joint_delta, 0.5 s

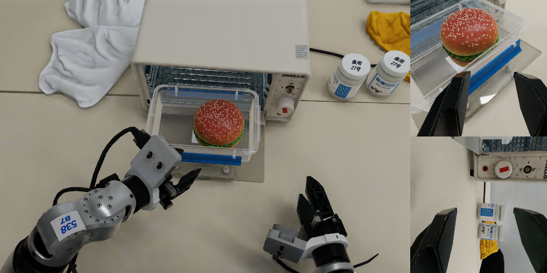R joints -3 -65 37 -37 -29 39 -14, 289 -179 65, 96 15 -24, 24 -2 97, 52. L joints -44 40 -15 -31 -63 68 13, 318 22 108, 63 -62 -47, -72 -70 -5, 40. Camera 92 -13 654, 45 1 -89, 3 -100 0

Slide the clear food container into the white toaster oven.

R500500500500500500500499 L596302443426539487885501
